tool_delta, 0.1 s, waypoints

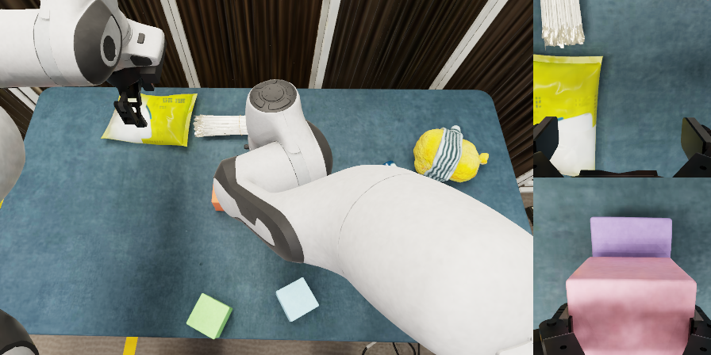R 6 730 301, 0 100 0, -2 0 -100, 61. L -265 597 423, 0 100 0, -3 0 -100, 85. Camera 858, -1 92 39, 100 1 0

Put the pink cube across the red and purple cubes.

R499498504500500500513 L500501500499499499501
